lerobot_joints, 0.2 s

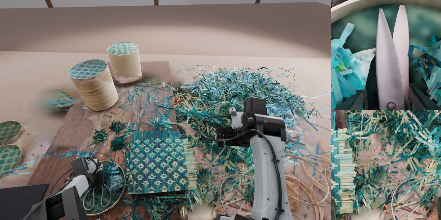R joints -14 78 97 -84 -7 -12, 277 -279 306, 44 1 -90, -1 -100 -2, 98. L joints 27 79 28 -13 6 13, 252 337 17, 43 9 -90, 21 -98 0, 43. Camera -79 -11 847, 70 -1 -71, -3 -100 -1
{"right_j1.pos": -13.8, "right_j2.pos": 78.1, "right_j3.pos": 96.8, "right_j4.pos": -83.6, "right_j5.pos": -6.9, "right_j6.pos": -11.5, "right_grip.pos": 100, "left_j1.pos": 26.9, "left_j2.pos": 79.5, "left_j3.pos": 27.8, "left_j4.pos": -13.1, "left_j5.pos": 6.1, "left_j6.pos": 13.4, "left_grip.pos": 43}

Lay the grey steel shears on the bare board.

{"right_j1.pos": -13.8, "right_j2.pos": 78.1, "right_j3.pos": 96.8, "right_j4.pos": -83.6, "right_j5.pos": -6.9, "right_j6.pos": -11.5, "right_grip.pos": 100, "left_j1.pos": 26.5, "left_j2.pos": 79.3, "left_j3.pos": 27.7, "left_j4.pos": -13.1, "left_j5.pos": 5.9, "left_j6.pos": 13.0, "left_grip.pos": 0}
